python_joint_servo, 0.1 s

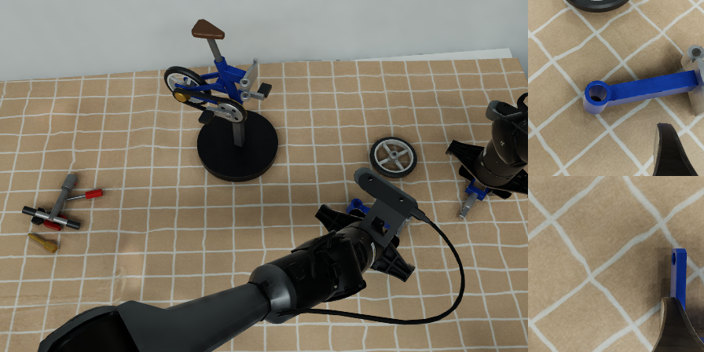R joints -8 109 -62 -15 36 47, 369 -382 20, 18 -18 -97, -68 -74 1, 30. L joints -61 122 -87 29 24 -39, 284 -172 73, 44 -47 -77, -73 -68 -1, 26. Camera 12 26 776, 48 -6 -88, -13 -99 0
right.servo_j([-0.134, 1.904, -1.083, -0.264, 0.622, 0.824])
right.gripper.move(0.030)
left.servo_j([-1.065, 2.123, -1.526, 0.498, 0.415, -0.684])
left.gripper.move(0.026)

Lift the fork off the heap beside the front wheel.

right.servo_j([-0.137, 1.906, -1.076, -0.269, 0.614, 0.829])
right.gripper.move(0.000)
left.servo_j([-1.156, 2.219, -1.707, 0.530, 0.622, -0.924])
left.gripper.move(0.025)
